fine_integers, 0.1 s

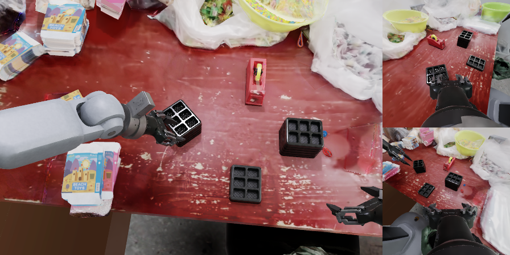R 363 -355 165, 50 29 -82, 49 -87 0, 101. L 526 81 116, 32 -53 -79, -86 -51 0, 58. Camera 101 5 1010, 44 4 -90, 10 -100 0
36253,-35452,16501,-27603,-7234,-8799,10124,52619,8105,11563,23515,-13364,8066,5795

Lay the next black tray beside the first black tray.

36246,-35454,16492,-27603,-7226,-8808,10180,53989,10225,12202,24029,-12688,8245,5782
